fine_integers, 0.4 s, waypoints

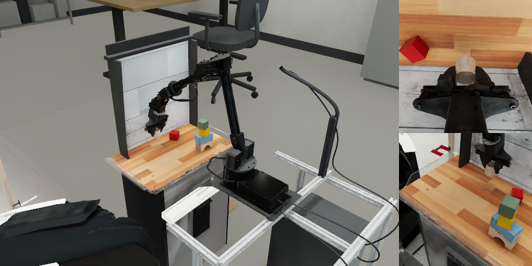R 369 20 70, 35 -1 -93, 0 100 -2, 28. Camera -529 717 713, 60 -62 -50, -72 -69 0
36930,2006,6995,-100,27791,-214,2756

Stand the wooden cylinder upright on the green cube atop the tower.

28816,-5263,14893,205,27549,-265,0
